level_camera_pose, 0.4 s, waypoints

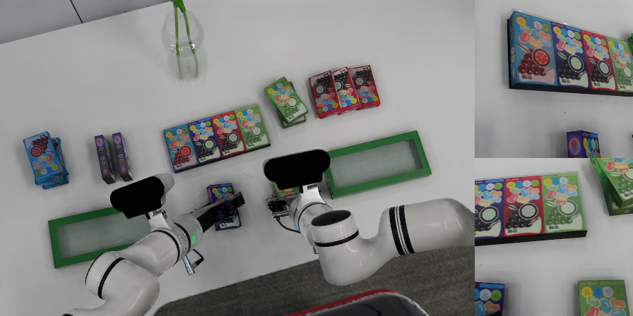R 96 1052 220, -9 93 37, 97 1 23, 51. L -27 1032 202, 38 79 47, 84 -52 19, 60. Camera 1077, 0 96 27, 100 0 0
R524763305491593537597501523051 L493758301538579547584448519060

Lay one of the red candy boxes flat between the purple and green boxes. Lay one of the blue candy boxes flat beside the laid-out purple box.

R525756308494591541597496523050 L492757300538580547584448519061
